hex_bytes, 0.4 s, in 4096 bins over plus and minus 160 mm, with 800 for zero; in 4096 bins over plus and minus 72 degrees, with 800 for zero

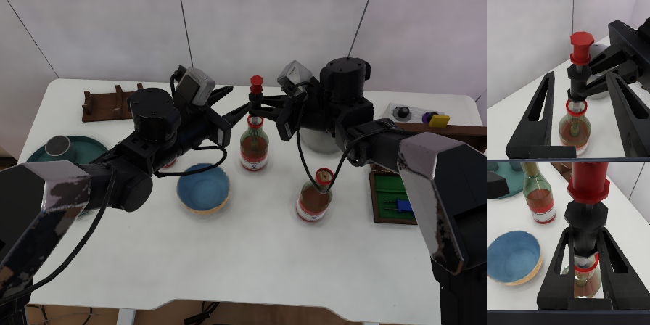R 31 560 428, -84 33 43, 45 0 89, 21. L -14 504 399, 70 16 70, 71 -1 -71, 47. Camera 790, 0 88 48, 100 0 0

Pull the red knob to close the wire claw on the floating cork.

8027F98098088067FDFFF86283DA2C80080080086A
